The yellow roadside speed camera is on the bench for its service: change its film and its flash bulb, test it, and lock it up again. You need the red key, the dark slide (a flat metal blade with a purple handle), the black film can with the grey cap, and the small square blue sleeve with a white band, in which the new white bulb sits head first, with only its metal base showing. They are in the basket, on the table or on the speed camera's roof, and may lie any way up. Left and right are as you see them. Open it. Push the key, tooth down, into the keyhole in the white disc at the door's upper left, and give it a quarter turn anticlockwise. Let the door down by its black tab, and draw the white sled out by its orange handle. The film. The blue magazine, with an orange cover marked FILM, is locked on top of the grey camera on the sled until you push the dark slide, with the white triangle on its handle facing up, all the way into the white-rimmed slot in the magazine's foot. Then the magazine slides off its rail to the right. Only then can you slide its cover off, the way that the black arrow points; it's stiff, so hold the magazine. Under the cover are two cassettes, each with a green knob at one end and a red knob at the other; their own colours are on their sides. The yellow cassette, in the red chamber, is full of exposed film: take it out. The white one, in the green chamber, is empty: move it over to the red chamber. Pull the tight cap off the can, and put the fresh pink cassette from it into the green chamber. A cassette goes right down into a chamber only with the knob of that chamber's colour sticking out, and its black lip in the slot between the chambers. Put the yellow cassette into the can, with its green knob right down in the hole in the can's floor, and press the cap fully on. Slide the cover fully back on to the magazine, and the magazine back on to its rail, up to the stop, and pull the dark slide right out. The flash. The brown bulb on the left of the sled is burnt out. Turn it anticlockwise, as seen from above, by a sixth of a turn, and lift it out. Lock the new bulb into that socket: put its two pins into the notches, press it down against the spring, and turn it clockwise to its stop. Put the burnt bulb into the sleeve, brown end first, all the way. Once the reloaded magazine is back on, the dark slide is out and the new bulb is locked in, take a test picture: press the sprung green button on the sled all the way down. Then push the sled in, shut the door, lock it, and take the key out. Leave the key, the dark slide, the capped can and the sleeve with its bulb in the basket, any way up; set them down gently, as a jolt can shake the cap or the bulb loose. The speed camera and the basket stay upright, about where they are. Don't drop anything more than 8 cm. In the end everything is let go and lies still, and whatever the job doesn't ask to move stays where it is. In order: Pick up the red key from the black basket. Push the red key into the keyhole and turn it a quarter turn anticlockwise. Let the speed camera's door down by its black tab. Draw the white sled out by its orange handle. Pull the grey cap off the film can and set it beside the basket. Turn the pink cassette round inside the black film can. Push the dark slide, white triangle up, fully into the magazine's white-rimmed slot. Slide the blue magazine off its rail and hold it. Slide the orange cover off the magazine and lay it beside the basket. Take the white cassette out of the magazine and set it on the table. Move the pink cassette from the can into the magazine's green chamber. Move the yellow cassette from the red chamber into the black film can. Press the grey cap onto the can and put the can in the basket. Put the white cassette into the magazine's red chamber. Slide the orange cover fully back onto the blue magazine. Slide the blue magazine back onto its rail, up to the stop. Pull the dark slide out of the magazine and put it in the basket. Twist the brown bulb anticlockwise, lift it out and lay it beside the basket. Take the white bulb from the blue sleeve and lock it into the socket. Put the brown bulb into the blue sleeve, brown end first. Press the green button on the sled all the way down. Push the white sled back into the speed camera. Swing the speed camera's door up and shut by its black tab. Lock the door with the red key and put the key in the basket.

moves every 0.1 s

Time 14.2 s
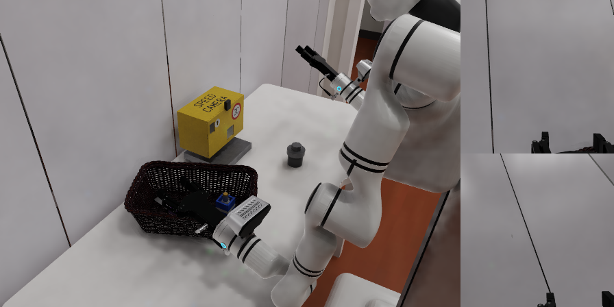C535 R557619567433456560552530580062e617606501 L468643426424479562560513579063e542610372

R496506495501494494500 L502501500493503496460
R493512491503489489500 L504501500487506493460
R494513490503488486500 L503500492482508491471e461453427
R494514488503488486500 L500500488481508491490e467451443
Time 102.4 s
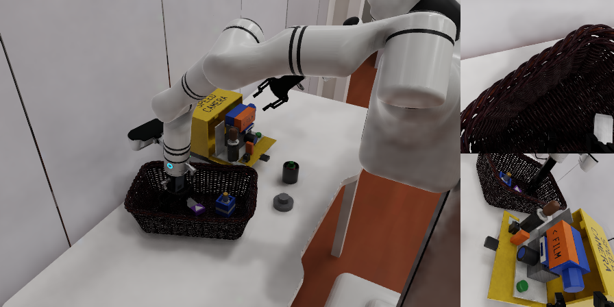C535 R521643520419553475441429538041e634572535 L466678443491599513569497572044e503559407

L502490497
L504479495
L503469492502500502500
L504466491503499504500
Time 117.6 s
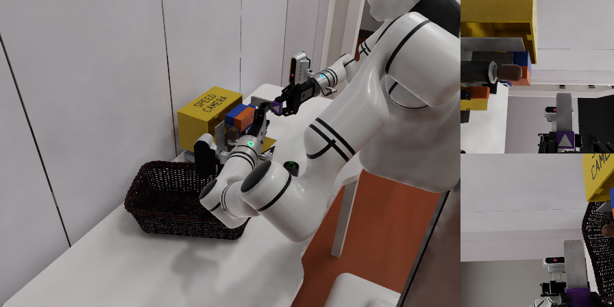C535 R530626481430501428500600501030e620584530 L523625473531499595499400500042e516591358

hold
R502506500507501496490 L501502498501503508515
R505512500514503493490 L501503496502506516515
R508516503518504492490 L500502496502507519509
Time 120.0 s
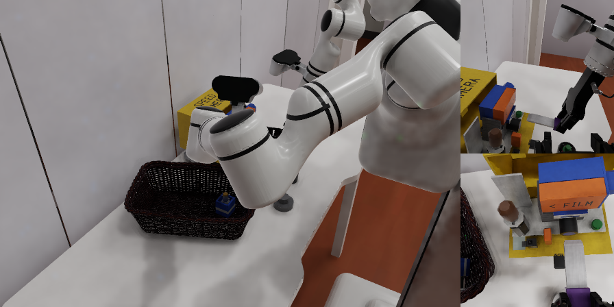C535 R537653485474596509553506584030e567533513 L525632463540550576590492458056e505568353

R487502508508500494490 L498503496502505517500
R490501507504501497490 L498502497501503511500
R497501503 L499502497501504513500
L499502496502506517500
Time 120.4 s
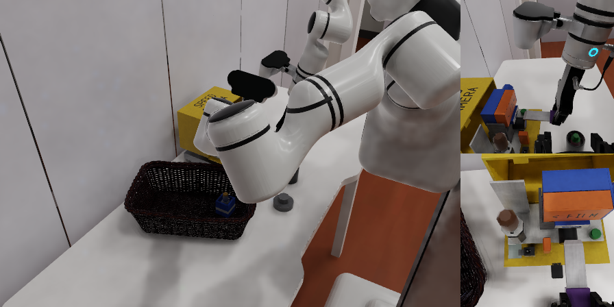C535 R534654487478597514554500584030e564532507 L525633462534556575587511452056e505564351

L499502496502507519500
L497503496502506519500
L498501497502507519500
L497501497502507519500
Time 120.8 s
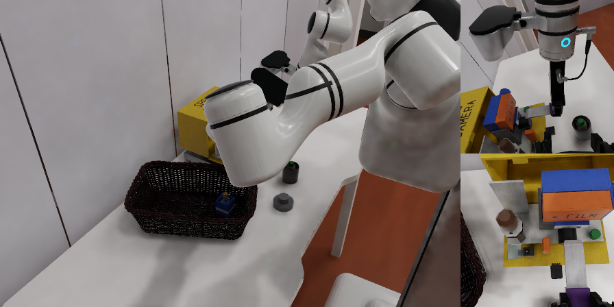C535 R534654487478597514554500584030e564532507 L526635460527562574578531445056e504558351

L497500497503506520500
L497500497503506520500
L497497499504507520500
L495493504505508521500
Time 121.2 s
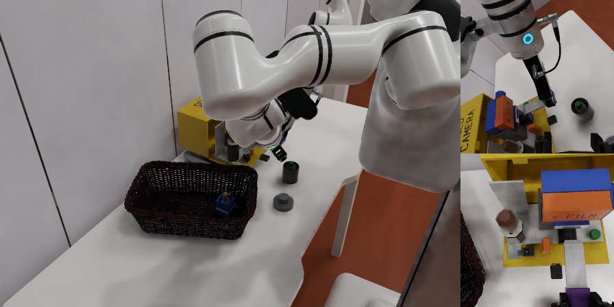C535 R534654487478597515554499584030e564532507 L526637456515567573558554439056e499542363

L495493506504507520500
L498496504504506518500
L501498502502503510500
L501499502
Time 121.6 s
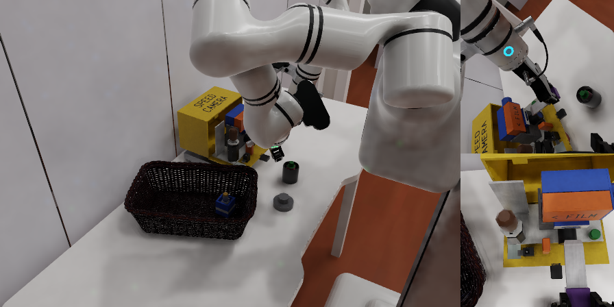C535 R534654487478597515554499584030e564532507 L525636456506566575541567438056e498537374

L500499502
hold
hold
R497499501
R495498502501499499490
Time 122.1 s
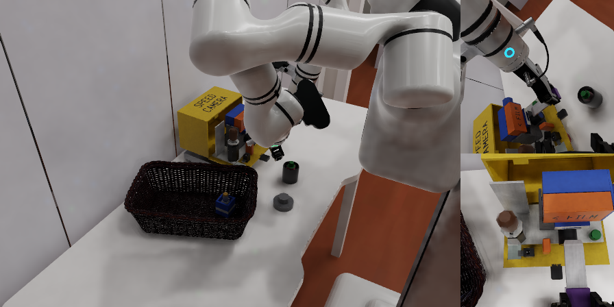C535 R534653487479597515553499585030e564532507 L525636457506566575541567438056e498537374

R495498502
R496499502
R496500502
R496500503
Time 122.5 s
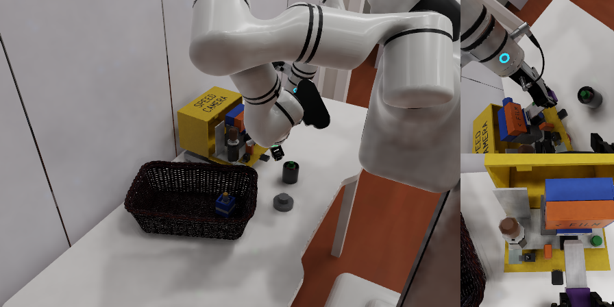C535 R532653488479597515552498585030e563531506 L525636457506566575541567438056e498537374

R497500503
R497500503
R497500502
R498500502
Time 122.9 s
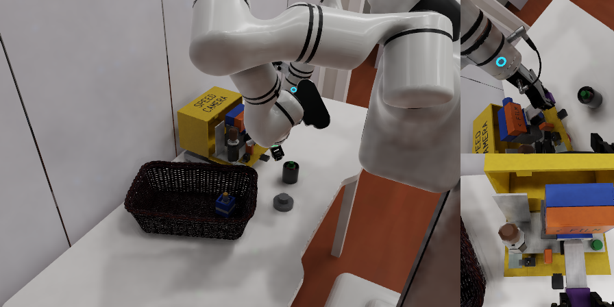C535 R530653489479597515553498585030e564532506 L525636457506566575541567438056e498537374

R498500502
R498500502
R498500502
R496500503
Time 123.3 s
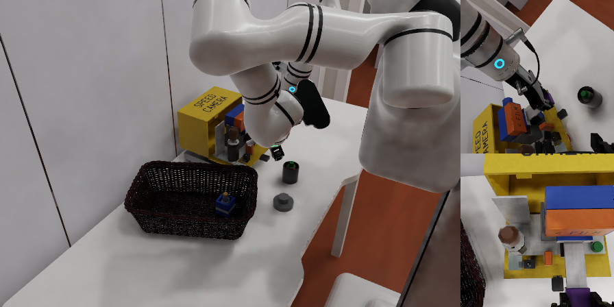C535 R530653490479597515553498585030e564532507 L525636457506566575541567438056e498537374

R494500504
R495500504
R494500503
R494500504
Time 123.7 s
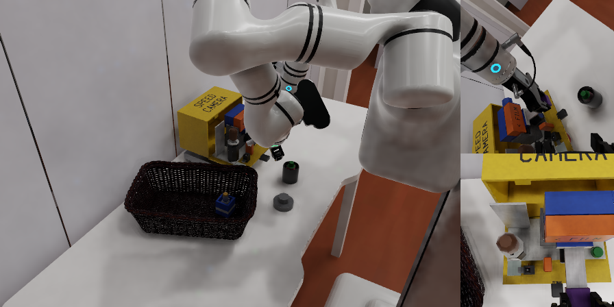C535 R528653491479597515553498585030e564532507 L525636457506566575541567438056e498537374

R494500504
R494500503
R494500504
R493499504
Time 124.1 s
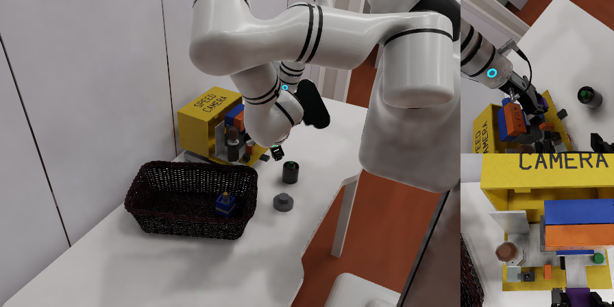C535 R526653492479597515553498585030e564533508 L525636457506566575541567438056e498537374

R493499504
R493499504
R493499504
R493499504
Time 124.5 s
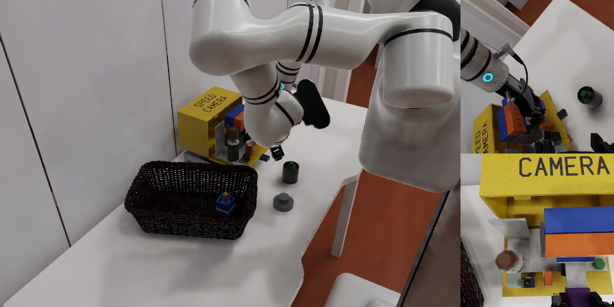C535 R524653494479597515553498585030e564533508 L525636457506566575541567438056e498537374

R492500504
R493500504
R493499504
R493499504
